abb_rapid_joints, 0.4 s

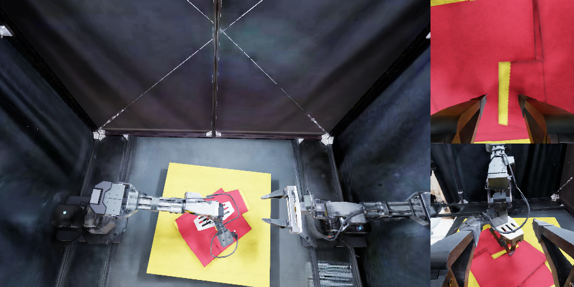R joints 0 -56 68 1 -15 1, -1 -171 315, 1 100 3, 100 -1 -3, 63. L joints -1 26 -10 0 73 60, -2 -5 108, 1 -3 -100, -48 88 -2, 41. Camera -170 5 1137, 44 -1 -90, 2 -100 2
T_ROB_R: MoveAbsJ [-0.4,-56.0,67.8,1.4,-14.6,0.7], vmax, fine, tool0;
T_ROB_R: g_MoveTo 62.8;
T_ROB_L: MoveAbsJ [-0.6,25.5,-10.2,0.1,72.6,59.7], vmax, fine, tool0;
T_ROB_L: g_MoveTo 40.8;

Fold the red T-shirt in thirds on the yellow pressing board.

T_ROB_L: MoveAbsJ [-0.6,25.5,-10.2,0.1,72.8,59.7], vmax, fine, tool0;
T_ROB_L: g_MoveTo 0.0;
